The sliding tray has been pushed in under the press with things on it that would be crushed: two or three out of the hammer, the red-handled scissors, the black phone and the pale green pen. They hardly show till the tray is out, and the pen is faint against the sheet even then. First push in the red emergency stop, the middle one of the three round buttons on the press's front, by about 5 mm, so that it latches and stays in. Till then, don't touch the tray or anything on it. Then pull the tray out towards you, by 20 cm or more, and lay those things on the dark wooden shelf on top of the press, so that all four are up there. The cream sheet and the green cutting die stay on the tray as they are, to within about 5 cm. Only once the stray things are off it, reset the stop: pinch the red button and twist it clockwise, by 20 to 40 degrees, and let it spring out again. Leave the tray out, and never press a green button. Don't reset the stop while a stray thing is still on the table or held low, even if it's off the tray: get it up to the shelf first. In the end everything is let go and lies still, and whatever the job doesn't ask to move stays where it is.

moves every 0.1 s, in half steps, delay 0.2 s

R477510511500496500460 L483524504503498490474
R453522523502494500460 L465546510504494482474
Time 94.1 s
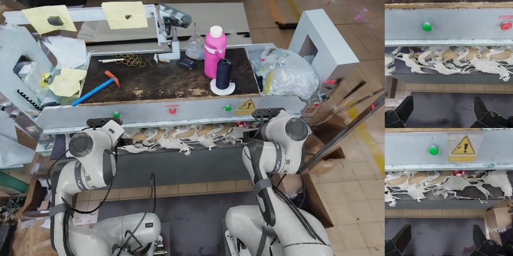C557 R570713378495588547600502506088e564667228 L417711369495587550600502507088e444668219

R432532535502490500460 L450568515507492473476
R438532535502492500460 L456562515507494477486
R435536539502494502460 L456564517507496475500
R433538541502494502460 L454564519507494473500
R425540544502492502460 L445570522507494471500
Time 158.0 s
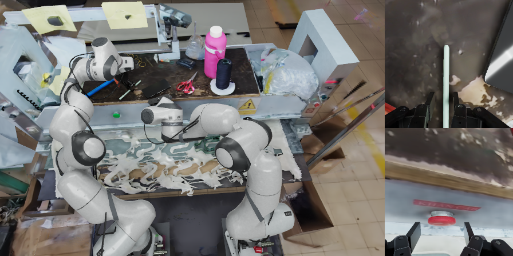C557 R471760444523576561594466506066e542659338 L412733466511598515581500441031e401674336

hold
R500496498
R502496498 L497470494
R502496498 L495440491
L493412487
L492406461498500500540
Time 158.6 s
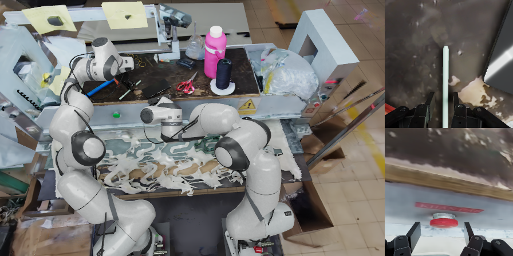C557 R471760445523576561594466506066e541659338 L412732466511598515581500441030e401673336

L493412437496500500540
L495428421494502497540
R502498498500500498460 L495456401494502497540
R502498498500500498460 L496478389494502499537
R502498498500500500460 L497494383496502500528
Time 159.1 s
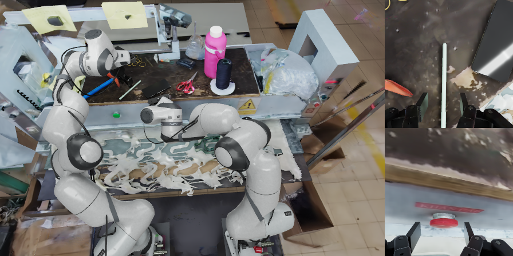C557 R471760445523576561594466506064e541659338 L411718460510598517581502442056e401667330

R500498498500500500460 L497500383498502502519e491436384
R500498498500500500460 L497504385498502502510e499440385
R498498498500498500460 L499504387
R498498498500498500460 L496504391
R498498498500498500460 L494502393
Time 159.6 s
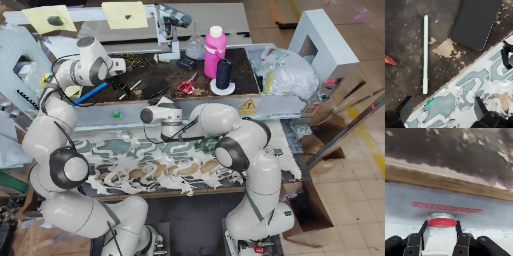C557 R471760445524576560594466506040e541659338 L410715441510598515581500442089e397657311

L492502394
R496498498499498506490 L481500401
R496498498499498512490 L474498407
R496498498499498512490 L476494431502504496500
R496500496498498522490 L472490441503506494500
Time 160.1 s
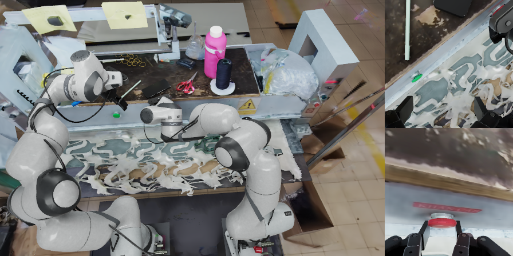C557 R471760445524576560594466506040e542659338 L408716421508599513582501443089e397651292

R494500495499500530490 L468486446505506492500
R495500493498500538490 L460484447505508492500
R495500493498500540490 L454482447503508492500
R495498491498500540490 L457480455503508492500
R495498491498500540490 L462480462503508492500
